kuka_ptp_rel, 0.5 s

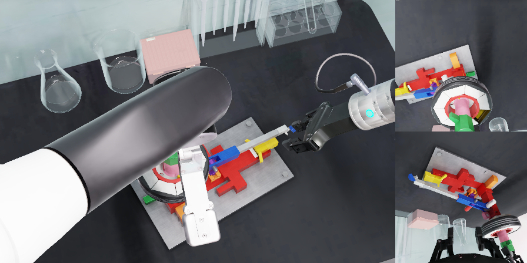R joints 118 61 -125 -100 -87 -43 -22, 457 -167 226, 24 52 -82, -75 64 18, 35. L joints -128 9 129 -86 -12 -23 -59, 466 43 252, 24 5 -97, -3 100 5, 30. Camera 93 86 1089, 42 -10 -90, -23 -97 0

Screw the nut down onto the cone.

R: GRIP(34.3)
L: PTP_REL {A1 2.36, A2 5.40, A3 -3.09, A4 -1.89, A5 17.66, A6 -15.98, A7 9.58}
L: GRIP(0.0)
